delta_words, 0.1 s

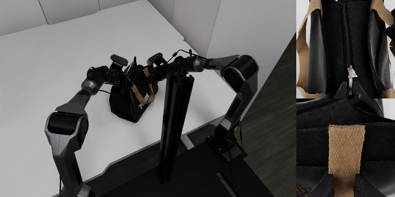R 8 784 735, -61 72 34, 63 17 76, 18. L -102 740 681, 33 75 57, 86 2 -52, 3. Camera 937, 0 79 61, 100 0 0

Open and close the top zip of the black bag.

R tipaway 0 close 18 L right 2 up 4 tipright 1 close 3
